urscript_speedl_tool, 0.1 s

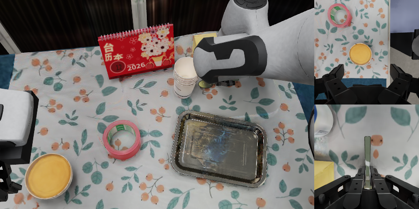R 195 763 455, 0 100 0, 21 0 -98, 8. L -236 477 124, 1 100 -1, 6 -1 -100, 85. Camera 785, 0 90 43, 100 0 0

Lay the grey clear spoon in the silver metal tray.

speedl(in_tool([0.034, 0.093, -0.144, 0.00, 0.00, 0.00]), a=5) # right
rq_move(254) # right
speedl(in_tool([0.000, 0.000, 0.000, 0.00, 0.00, 0.00]), a=5) # left
rq_move(0) # left
